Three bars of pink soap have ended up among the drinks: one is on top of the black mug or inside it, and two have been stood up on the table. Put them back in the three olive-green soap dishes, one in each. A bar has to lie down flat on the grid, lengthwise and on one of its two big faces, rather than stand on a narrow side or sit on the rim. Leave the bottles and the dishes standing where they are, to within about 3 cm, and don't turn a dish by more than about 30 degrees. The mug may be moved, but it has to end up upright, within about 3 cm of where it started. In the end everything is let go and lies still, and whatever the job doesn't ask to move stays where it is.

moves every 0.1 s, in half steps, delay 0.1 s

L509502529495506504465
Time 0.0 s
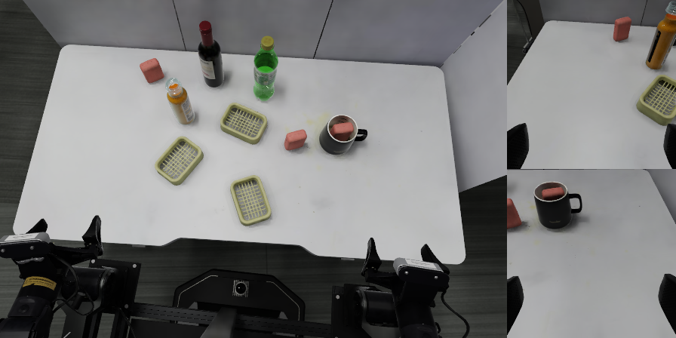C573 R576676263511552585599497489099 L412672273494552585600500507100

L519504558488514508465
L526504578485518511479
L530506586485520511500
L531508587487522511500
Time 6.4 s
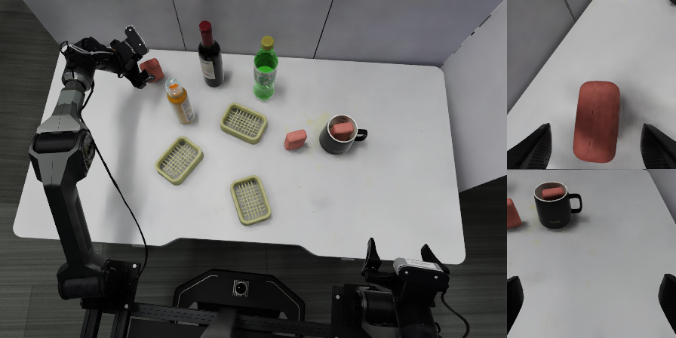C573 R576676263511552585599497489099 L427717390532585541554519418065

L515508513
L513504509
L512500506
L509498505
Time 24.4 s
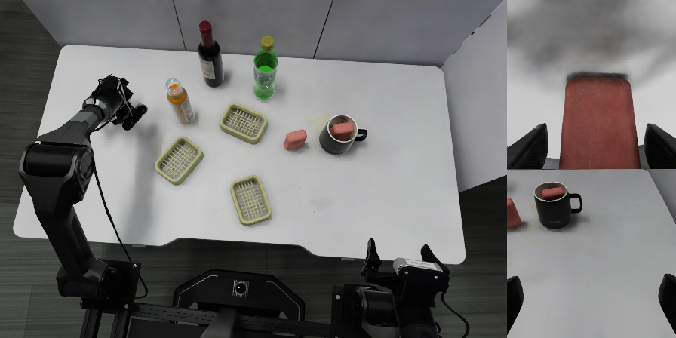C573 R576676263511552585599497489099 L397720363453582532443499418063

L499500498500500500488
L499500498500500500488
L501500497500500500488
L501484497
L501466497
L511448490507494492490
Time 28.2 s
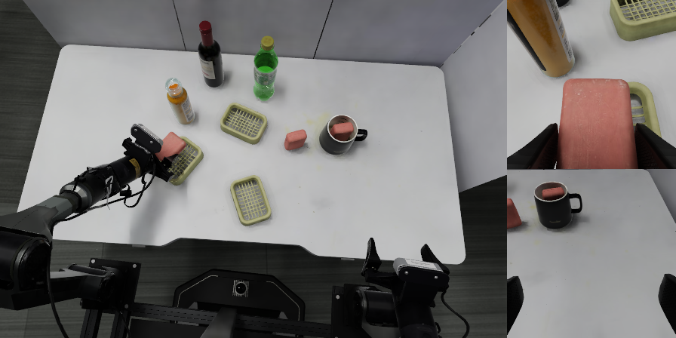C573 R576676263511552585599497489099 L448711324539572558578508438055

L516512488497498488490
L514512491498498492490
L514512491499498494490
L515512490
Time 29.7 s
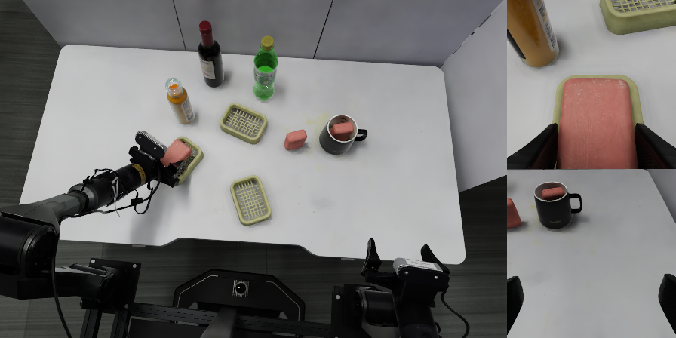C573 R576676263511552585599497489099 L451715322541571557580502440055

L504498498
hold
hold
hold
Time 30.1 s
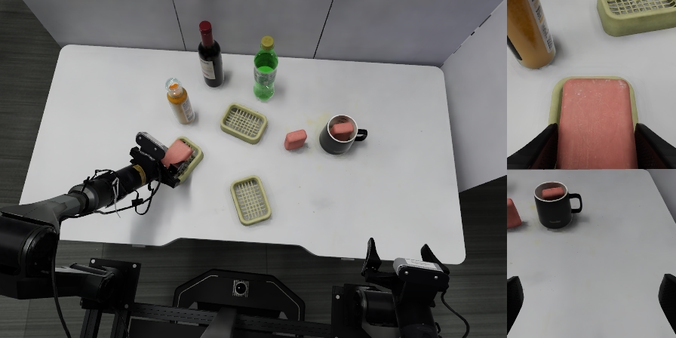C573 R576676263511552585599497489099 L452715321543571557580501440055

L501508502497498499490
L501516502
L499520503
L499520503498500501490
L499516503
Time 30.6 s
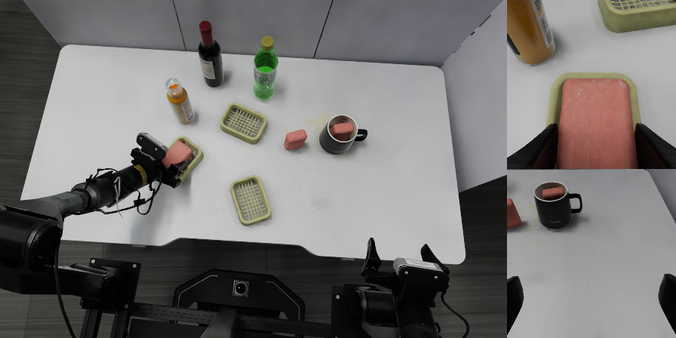C573 R576676263511552585599497489099 L452718322542571556580499440055

L499516503
L499516503
L499514503
L498508501
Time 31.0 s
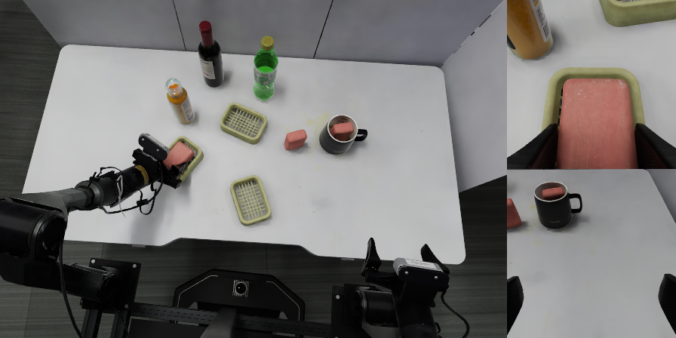C573 R576676263511552585599497489099 L452720322542572556580499440055

L500504500
L500502500498500501514
L499502498498500501506
hold
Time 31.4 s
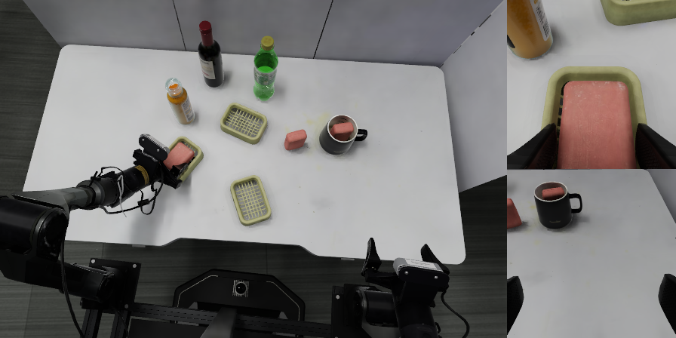C573 R576676263511552585599497489099 L452721322542571556580499440063

hold
hold
hold
hold
hold
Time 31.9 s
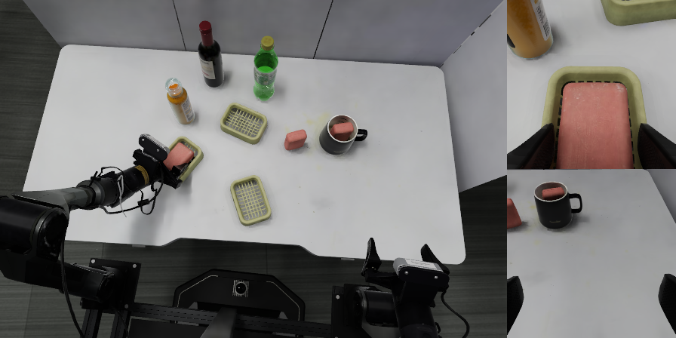C573 R576676263511552585599497489099 L452721322542571556580499441061

hold
hold
hold
R493510528498494501486 L496486495
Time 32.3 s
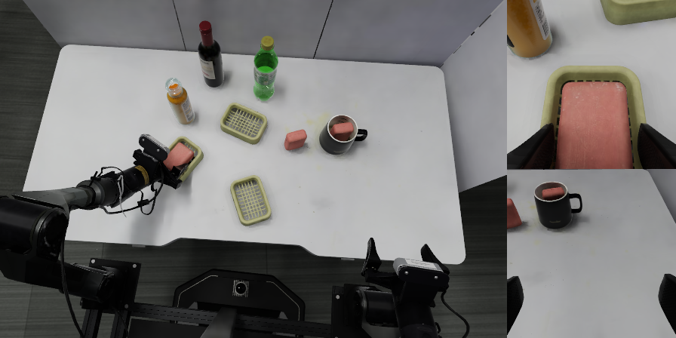C573 R576676263511552585599497489099 L452721322542572556580499440061

R486520555494488501486 L494468492
R481526576492484502493 L492456488500502500500
R483518561496486502500 L492464493
R480518565498486501500 L479458503504494500500
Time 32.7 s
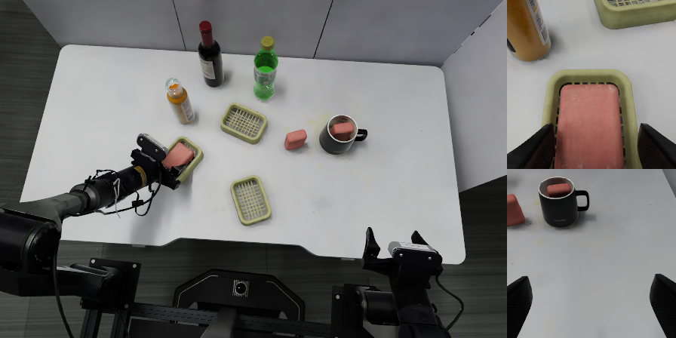C573 R573680272505555583600498495086 L452716320543572554579499439061

R478524570496488502500 L467444514512486501500
R478530579494486501500 L458432523517480503500
R485522561497490499500 L467448518512484503500
R480522560499488498500 L462450523515482504539
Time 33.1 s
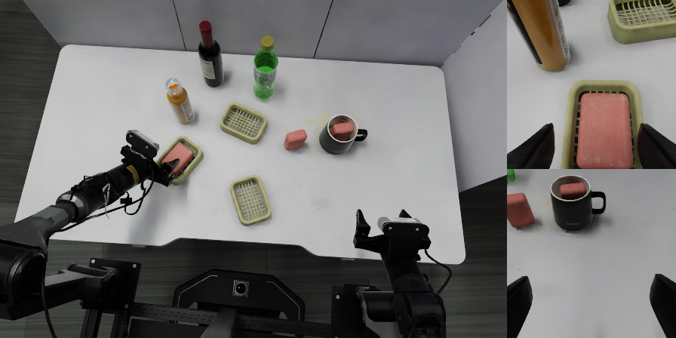C573 R571683282500558581600499501086 L447708322539569561583503444061

R476528565498486501500 L454444529518480505539
R471534574496484502500 L446434535522476505525
R478522555498488501500 L457448527517480503506
R472522553500490500500 L457448527515482504500
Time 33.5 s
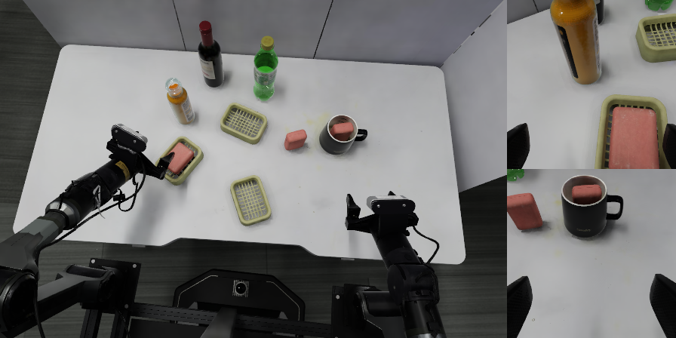C573 R567688292494561579600500508086 L441700325530564570588510453098

R462526556500488500500 L452442530517480503500
R454528566500486500500 L445430533520476504500
R465518552502490499500 L455444526514482502500
R461514554504490500500 L472466516510488502500
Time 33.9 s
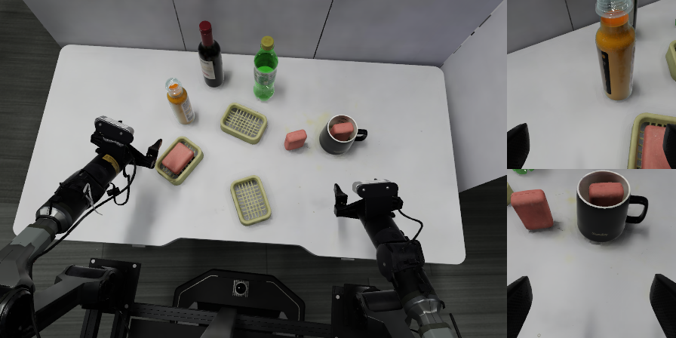C573 R561695301488564576599501515086 L433691330520558579592517465099

R454518557504488500500 L486484507504494498500
R445520566504486500500 L493490503
R456514552505490502500 L495492503
R455514550507492501500 L495492504
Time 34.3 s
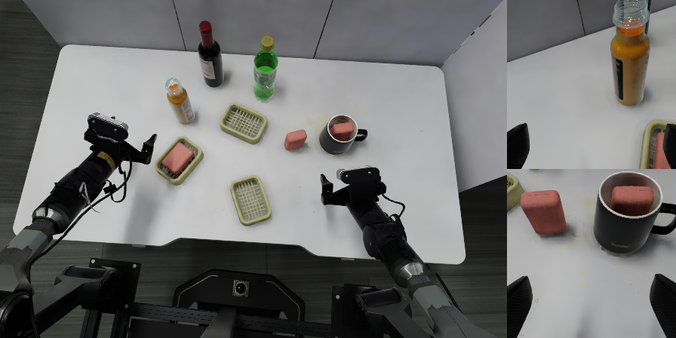C573 R554700309483564575598501521086 L432690331519557580592517466099

R448520554505490502500 L495490504
R444524558504490500500 L495490504
R454516547505492502500 L495490504
R459512540507492501500 L495490504
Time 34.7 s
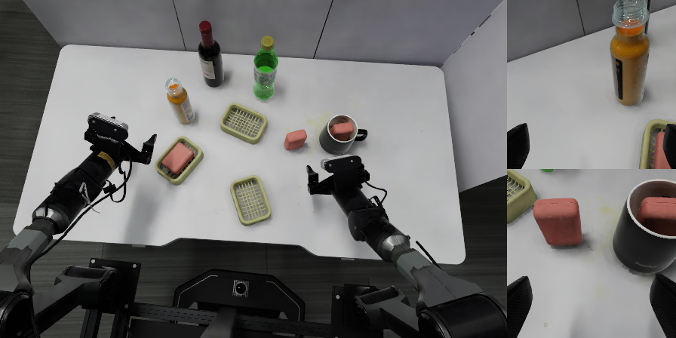C573 R546705316479564574597501526086 L432690331519557580592517466099

R464512535505494502500 L495490504
R465512534505494502500 L495492503
R467508529504494500500 L496496502
R472504525504494500500
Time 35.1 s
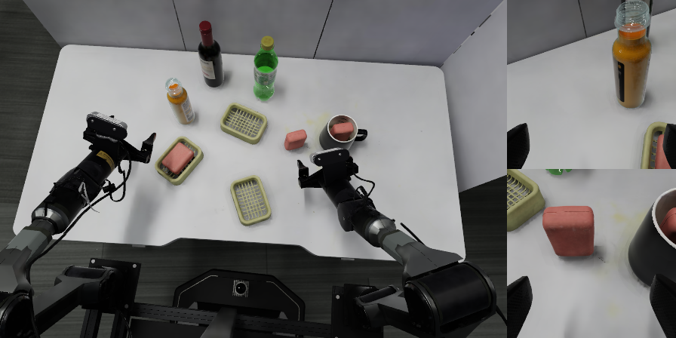C573 R542709321477563574596501528086 L432689331519557580593517467099

R476502520504496500500
R480502518
R482502518504498500500
R482502518
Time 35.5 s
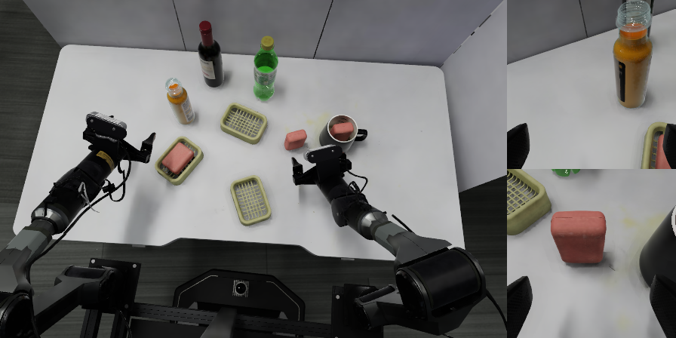C573 R539710323476563574595501530086 L432689331519557580593517467099

R482502518504496500500
R485498516504496500500
R490496511
R491494509
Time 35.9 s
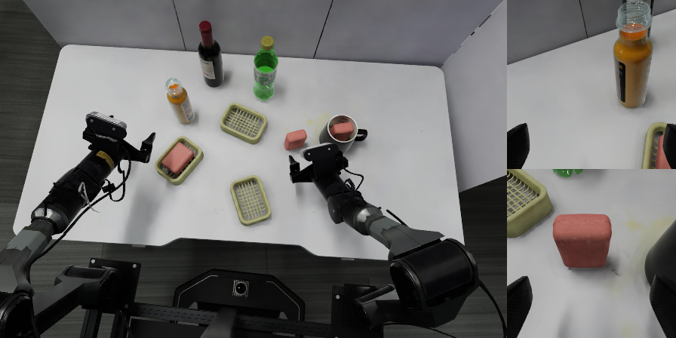C573 R538711324476563574595501530086 L432689331519557580593517467099

R492494506
R492494506
R492494506
R492494506
R492494506
R494494505
R497496504
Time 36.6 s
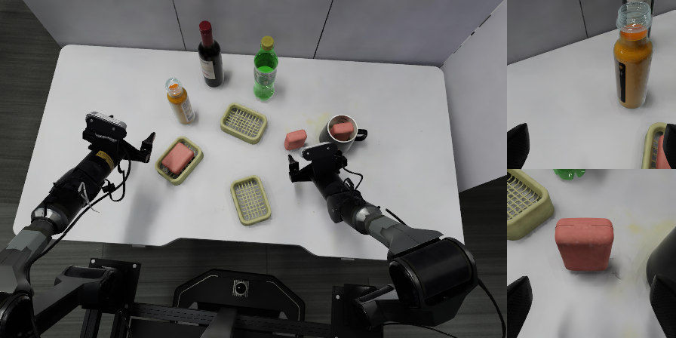C573 R537711325475562575595500531086 L431689331519556580593517467099

hold
hold
hold
hold
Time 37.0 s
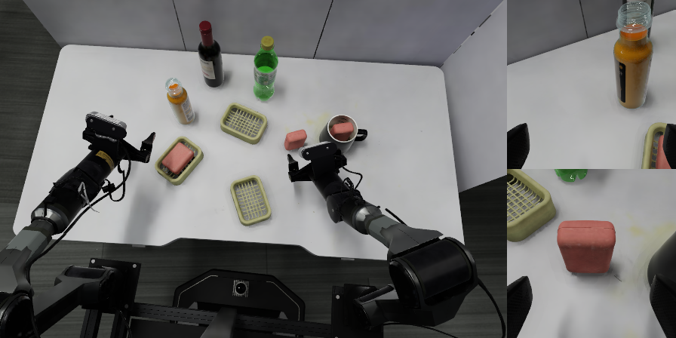C573 R537710325475562575595500532086 L431689331519556580593517467099

R491512522
R484522536497498499500
R480526543
R482524537
R491518522
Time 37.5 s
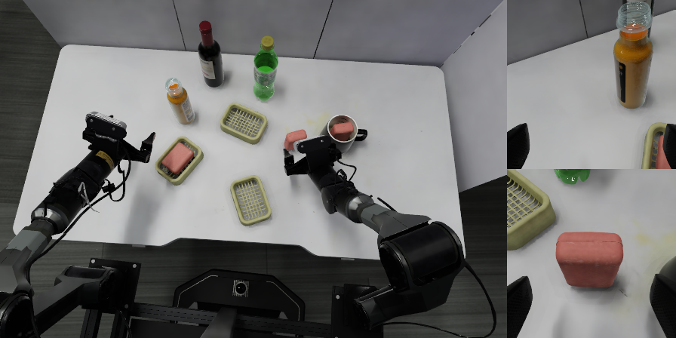C573 R534714331475562574595500532086 L431689331519556580593517467099

R495514518
R494514516
R495512518
R496512515
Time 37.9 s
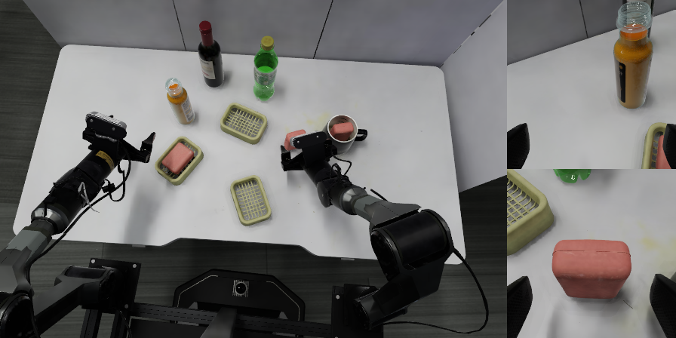C573 R533717334475563573595500533086 L431689331519556580593517467099

R498510514
R498510514
R498510514
R499508512
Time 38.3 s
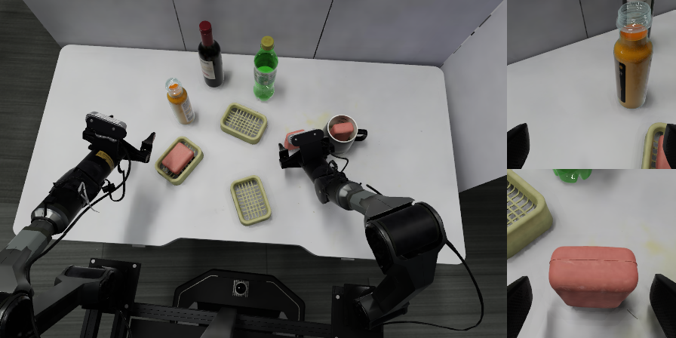C573 R532719336474563573594500533086 L431689331519556580593517467099

R501504506
hold
hold
hold
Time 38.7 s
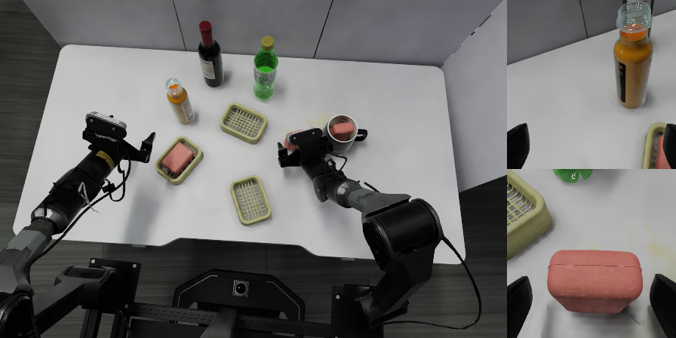C573 R531720337474563573594500533086 L431689331519556580593517467099

R501500502500500500460
R500500500500500500460
R503500501500500500471
R502500499500500500488
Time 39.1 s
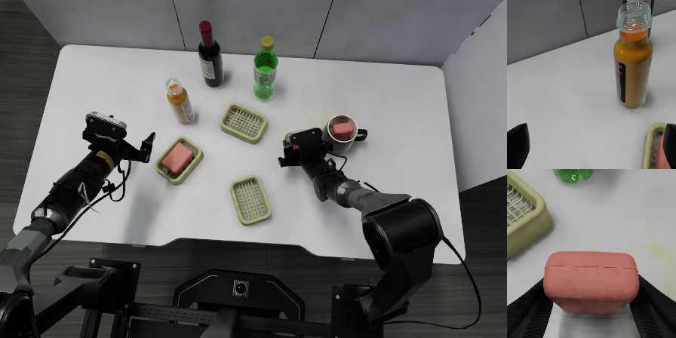C573 R531720337474563573594500533055 L431689331519556580593517467099

R502500499500500500488
R502500499500500500488
R502484499
R502466499
R499448498493506508490
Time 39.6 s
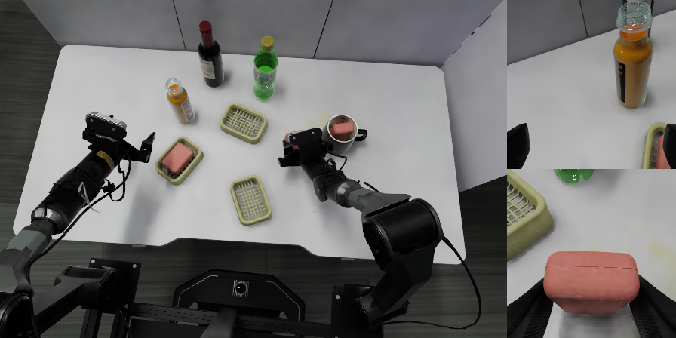C573 R531719337474563573594500534055 L431689331519556580593517467099

R495432503490514516490
R492442506483522526490
R489460505480526532490
R487476504477528535490
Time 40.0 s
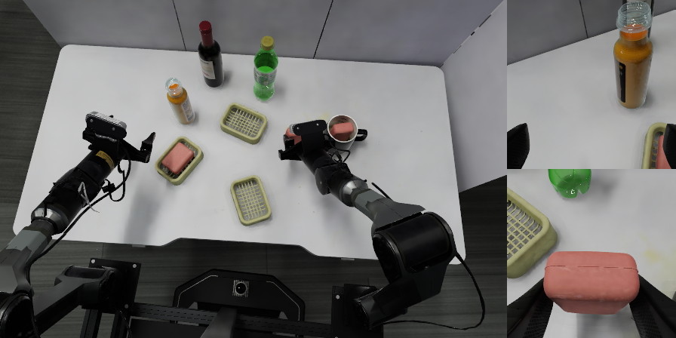C573 R531712338474566571596510526055 L431689331519556580593517467099

R485480505477528535490
R483480506476530534490
R483480506476528534490
R480482505475528532490
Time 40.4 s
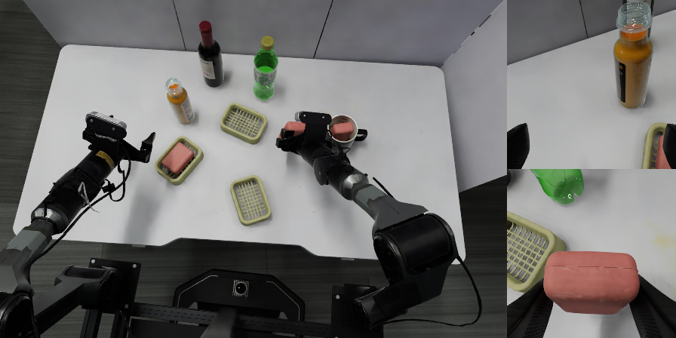C573 R529710339473570566595530507055 L431689331519556580593517467099

R479486503476530534490
R479488503474530534490
R479490501473530533490
R477490502473530533490
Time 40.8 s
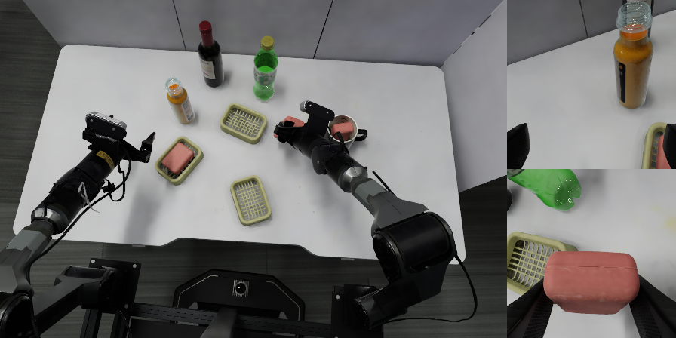C573 R526708341472574561587547483055 L431689331519556580593517467099

R477490502473530533490
R477490502473530531490
R476490500473530531490
R474490501473530531490
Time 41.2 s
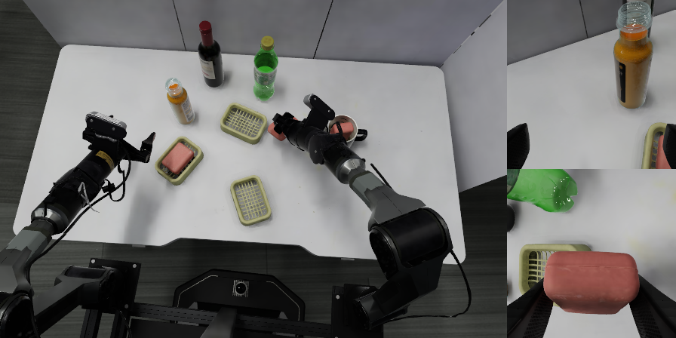C573 R523707342470577556573556461055 L431689331519556580593517467099

R474490501473530531490
R474490501473530531490
R473490500473530531490
R473490500473530531490
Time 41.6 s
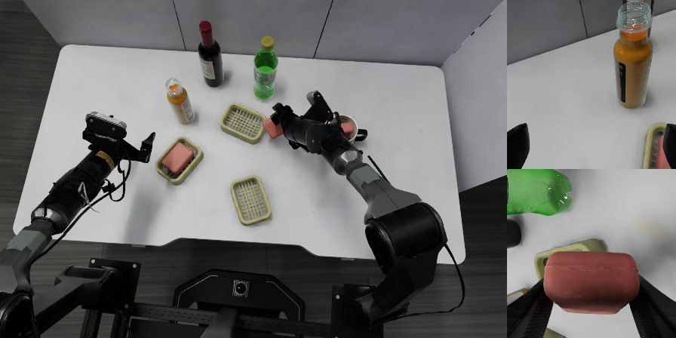C573 R520706344467580551555560442055 L431689331519556580593517467099

R474490501473530531490
R474492501473530531490
R474492501471532532490
R472494502471532532490
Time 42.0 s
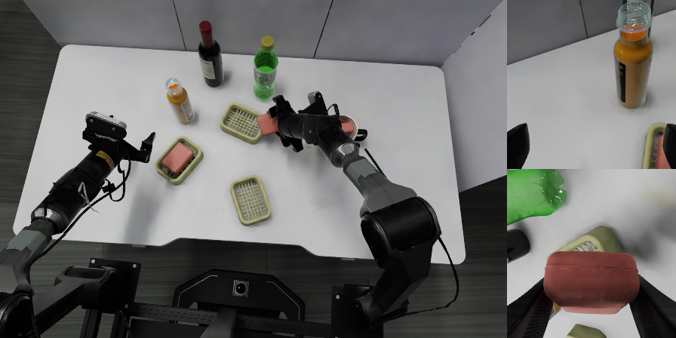C573 R517706345464581546537558427055 L431689331519556580593517467099

R470496503471532532490
R471498505471530532490
R471500505471530532490
R471500505470530530490
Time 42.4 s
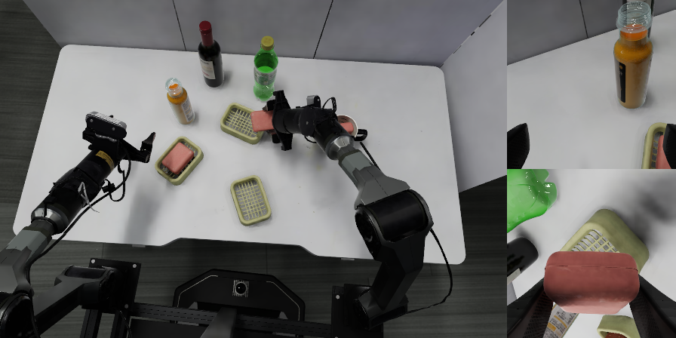C573 R512707346458581541511549414055 L431689331519556580593517467099

R473500504470532530490
R473498504470532530490
R472500507470532530490
R470500508470532530490
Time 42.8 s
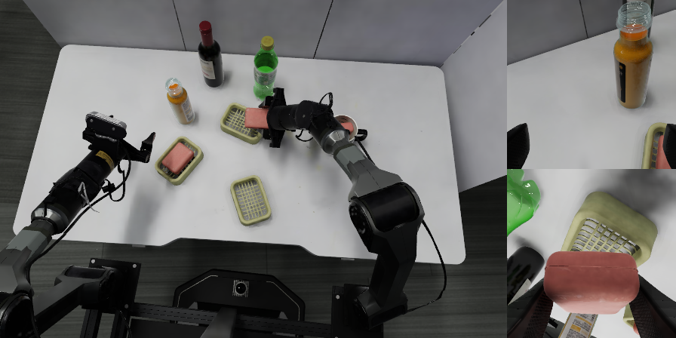C573 R508709348454581537488536407055 L431689331519556580593517467099

R470500508470532530490
R470502508471532532490
R468502507469530533490
R470506508476522525490
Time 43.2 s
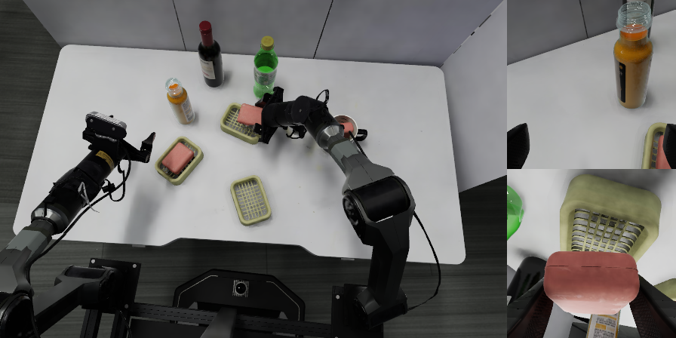C573 R503711350449579534467519408055 L431689331519556580593517467099

R474508506482514518490
R479506503488510512490
R480504501492506511490
R482502500494504510490
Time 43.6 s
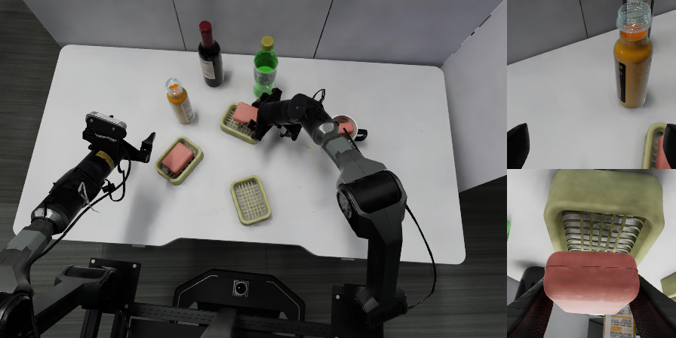C573 R501714351447578533459511409055 L431689331519556580593517467099

R481500502494504510490
R481498502495504509490
R481498502495504509490
R484492499496502506490
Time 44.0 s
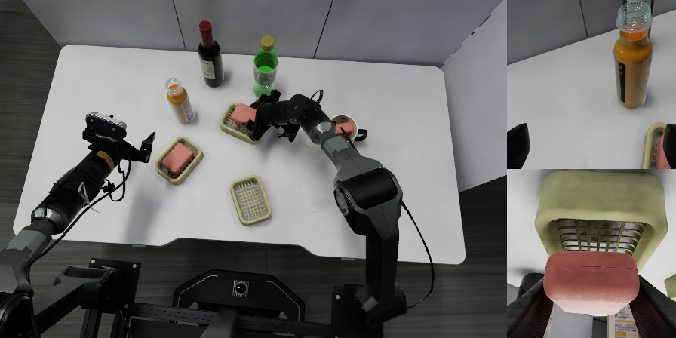C573 R500717352446578532457507410055 L431689331519556580593517467099

R486488498498502505490
R488486497
R489486496
R489486496
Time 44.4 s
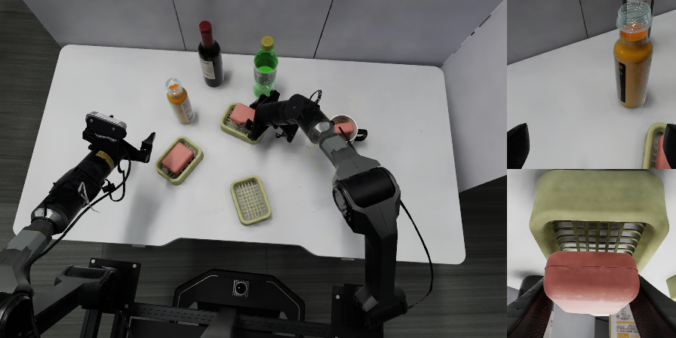C573 R499718352446578532456505411055 L431689331519556580593517467099

R489486496
R489486496
R489486496
R489486496
R489486496
R489486496
R492486497
R492488497
R495488498
R495488498
R495490498
R495490498
R496488500
R496488500
R497490499
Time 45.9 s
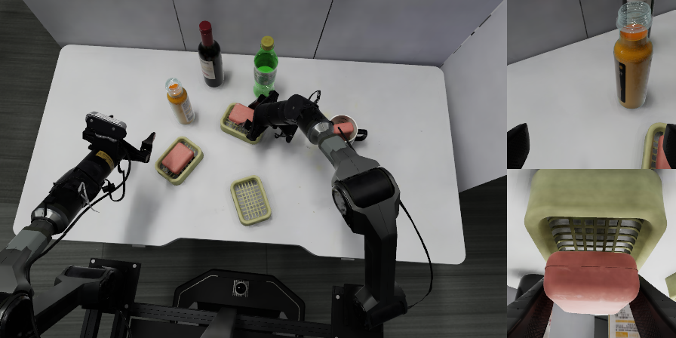C573 R498717352445577532455505411055 L431689331519556580593517467099

R496490497
R496492497
R496492497
R496492497
R496490497
R496500497
R496510497
R495516498
R497522499
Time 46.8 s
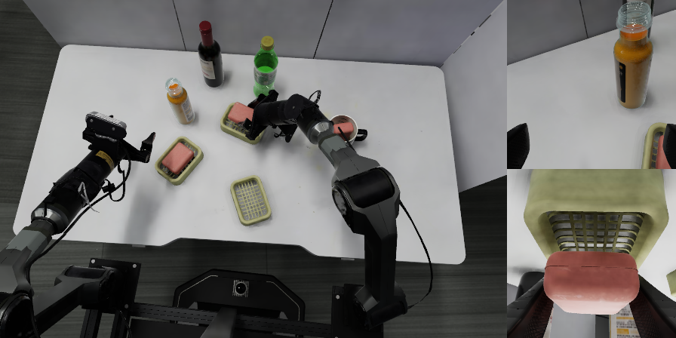C573 R498717353444576533455505411055 L431689331519556580593517467099

R498526496
R499526494
R501526493
R501524493
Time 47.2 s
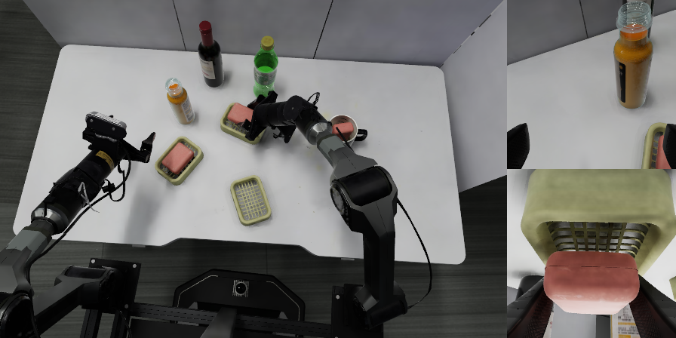C573 R498719353444576533455505411055 L431689331519556580593517467099

R501520493
R501514493
R501512493499498498514
R501510493499498498506
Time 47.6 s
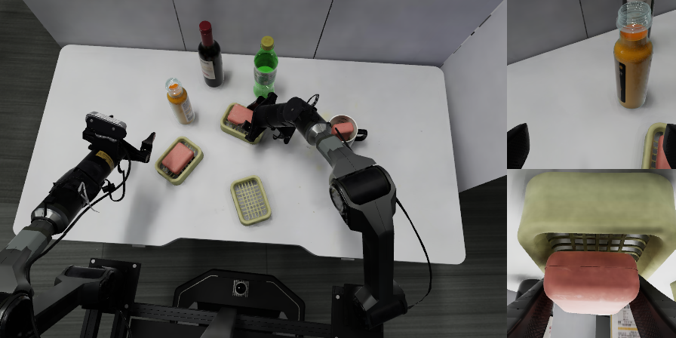C573 R497721353444576533455505411057 L431689331519556580593517467099

R501510493
R502512490
R502512490
R502512490
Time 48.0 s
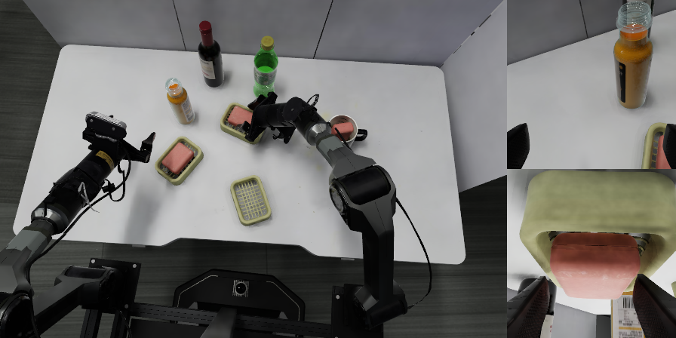C573 R497721353444576533455506411061 L431689331519556580593517467099

R502512490
R502512490
R502512490
R502512490
R502512490
R502510490
R501508493
